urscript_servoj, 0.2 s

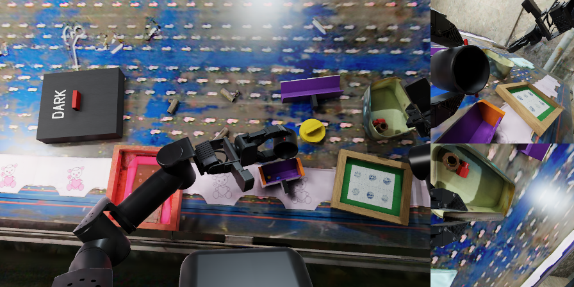R joints -15 -49 8 -103 1 65 27, 543 -512 126, 61 -23 -76, 31 -81 50, 18. L joints -28 25 -52 -82 -34 -24 -18, 436 -132 106, 31 -90 -29, -51 10 -86, 72. Camera 153 -3 1015, 28 9 -95, 4 -100 -8
servoj([-0.2636, -0.8581, 0.1468, -1.8058, 0.0161, 1.1389, 0.4640]) # right
rq_move(210) # right
servoj([-0.4800, 0.4285, -0.9049, -1.4313, -0.5938, -0.4249, -0.3141]) # left
rq_move(77) # left

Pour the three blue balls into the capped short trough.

rq_move(255) # right
servoj([-0.4620, 0.3613, -0.8336, -1.3875, -0.3309, -0.3002, -0.5567]) # left
rq_move(178) # left
